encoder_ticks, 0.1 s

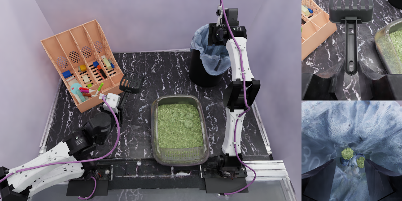R joints -1 132 144 -53 -1 0, 585 -317 243, 75 -1 -66, -1 -100 0, 56. L joints -56 38 34 -15 -36 -11, 218 150 220, 91 -30 -27, -32 -95 -2, 21. Camera -182 6 952, 51 1 -86, -1 -100 -2
2035,3551,3684,1445,2039,2050,56,1415,2479,2430,1877,1639,1923,21

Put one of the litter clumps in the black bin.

2037,3508,3657,1465,2045,2055,48,1415,2479,2430,1877,1639,1923,0
